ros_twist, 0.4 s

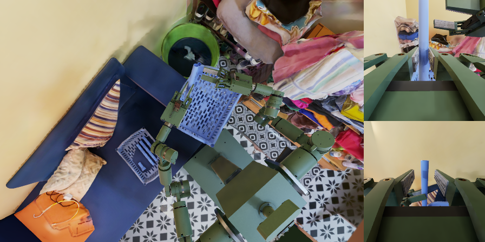R 618 -205 810, 84 54 0, 44 -69 -58, 48. L 633 -127 736, 35 -92 -17, -92 -37 9, 20. Camera 502 40 1640, 3 -3 -100, -66 -75 0

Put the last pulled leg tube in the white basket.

right_twist: {linear: {x: -0.131, y: -0.084, z: -0.001}, angular: {x: 0.00, y: 0.00, z: 0.00}}
right_gripper: {position: 0.050}
left_twist: {linear: {x: -0.055, y: 0.190, z: 0.047}, angular: {x: 0.26, y: 0.10, z: 0.29}}
left_gripper: {position: 0.000}
